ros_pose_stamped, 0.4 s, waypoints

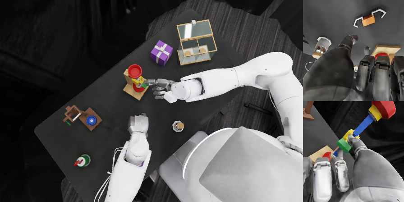R 534 -47 159, 71 70 0, 0 -1 100, 29, tips -45 -77 198, -43 -114 198, -22 -77 98, -3 -78 93, 16 -85 82. L 411 93 97, 13 -1 -99, 86 -49 12, 34, tips -50 71 198, -50 112 197, -28 75 100, -8 77 94, 9 86 86. Camera 335 103 996, 14 -13 -98, -69 -72 0
right_pose: {position: {x: 0.5336, y: -0.0469, z: 0.1585}, orientation: {x: 0.276, y: 0.650, z: 0.654, w: 0.271}}
right_gripper: {position: 0.0292}
right_thumb: {thumb_x: -0.0454, thumb_y: -0.0774, thumb_z: 0.1985}
right_index: {index_x: -0.0434, index_y: -0.1136, index_z: 0.1977}
right_middle: {middle_x: -0.0223, middle_y: -0.0769, middle_z: 0.0985}
right_ring: {ring_x: -0.0027, ring_y: -0.0780, ring_z: 0.0932}
right_little: {little_x: 0.0160, little_y: -0.0849, little_z: 0.0824}
left_pose: {position: {x: 0.4110, y: 0.0934, z: 0.0969}, orientation: {x: 0.861, y: 0.505, z: 0.054, w: 0.038}}
left_gripper: {position: 0.0341}
left_thumb: {thumb_x: -0.0497, thumb_y: 0.0707, thumb_z: 0.1979}
left_index: {index_x: -0.0496, index_y: 0.1122, index_z: 0.1967}
left_middle: {middle_x: -0.0276, middle_y: 0.0747, middle_z: 0.0996}
left_ring: {ring_x: -0.0077, ring_y: 0.0766, ring_z: 0.0940}
left_little: {little_x: 0.0094, little_y: 0.0859, little_z: 0.0860}

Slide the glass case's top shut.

right_pose: {position: {x: 0.5147, y: -0.0705, z: 0.1592}, orientation: {x: 0.269, y: 0.656, z: 0.650, w: 0.272}}
right_gripper: {position: 0.0314}
right_thumb: {thumb_x: -0.0449, thumb_y: -0.0782, thumb_z: 0.1982}
right_ring: {ring_x: -0.0027, ring_y: -0.0781, ring_z: 0.0931}
left_pose: {position: {x: 0.4111, y: 0.0937, z: 0.0967}, orientation: {x: 0.861, y: 0.505, z: 0.054, w: 0.037}}
left_gripper: {position: 0.0361}
left_thumb: {thumb_x: -0.0494, thumb_y: 0.0711, thumb_z: 0.1977}
left_index: {index_x: -0.0494, index_y: 0.1115, index_z: 0.1965}
left_ring: {ring_x: -0.0077, ring_y: 0.0765, ring_z: 0.0941}
